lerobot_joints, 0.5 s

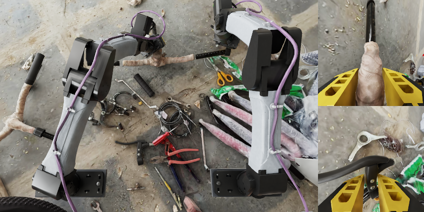R joints 4 156 120 -40 31 30, 550 -310 115, 25 -49 -84, -53 -79 31, 23. L joints -22 162 117 -10 12 -49, 562 8 64, 44 -40 -81, 27 -80 54, 44. Camera 84 -1 799, 26 0 -97, 0 -100 0
{"right_j1.pos": 4.4, "right_j2.pos": 155.6, "right_j3.pos": 119.6, "right_j4.pos": -40.1, "right_j5.pos": 30.6, "right_j6.pos": 29.7, "right_grip.pos": 25, "left_j1.pos": -21.6, "left_j2.pos": 162.4, "left_j3.pos": 116.8, "left_j4.pos": -10.0, "left_j5.pos": 11.9, "left_j6.pos": -48.8, "left_grip.pos": 47}

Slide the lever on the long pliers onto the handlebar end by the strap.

{"right_j1.pos": 6.5, "right_j2.pos": 157.3, "right_j3.pos": 121.8, "right_j4.pos": -41.4, "right_j5.pos": 28.4, "right_j6.pos": 17.1, "right_grip.pos": 0, "left_j1.pos": -21.6, "left_j2.pos": 163.7, "left_j3.pos": 116.4, "left_j4.pos": -10.8, "left_j5.pos": 10.7, "left_j6.pos": -48.5, "left_grip.pos": 0}
